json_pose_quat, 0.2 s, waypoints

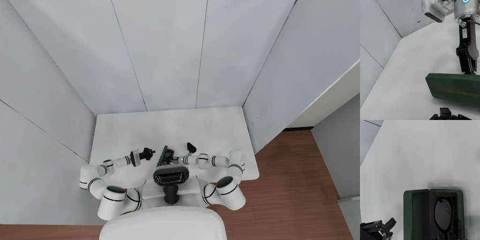R 306 31 33, 28 67 -69, -27 -64 -72, 13. L 360 132 70, 40 -76 -51, -86 -12 -50, 0. Camera -107 -34 1363, 48 -3 -88, -7 -100 -1
{"right": {"position": [0.306, 0.031, 0.033], "rotation": [0.385, -0.901, 0.185, -0.075], "gripper": 0.013}, "left": {"position": [0.360, 0.132, 0.070], "rotation": [0.115, 0.573, -0.653, 0.482], "gripper": 0.000}}

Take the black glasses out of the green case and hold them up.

{"right": {"position": [0.308, 0.038, 0.026], "rotation": [0.384, -0.901, 0.185, -0.075], "gripper": 0.007}, "left": {"rotation": [0.114, 0.574, -0.653, 0.481]}}
